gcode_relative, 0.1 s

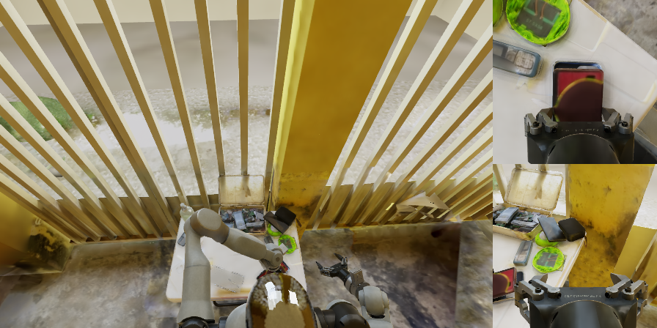R 297 -331 165, 77 24 -60, 30 -95 0, 101. L 291 -89 23, 3 -12 -99, -83 -56 4, 80. Camera -52 56 1333, 65 -4 -76, -9 -100 -3

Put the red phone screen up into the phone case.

T1 G91 G1 X0.5 Y6.8 Z1.9 A-0.1 B0.6 C2.4 S96.7
T2 G91 G1 X0.1 Y1.2 Z13.9 A-1.6 B0.2 C0.0 S39.5
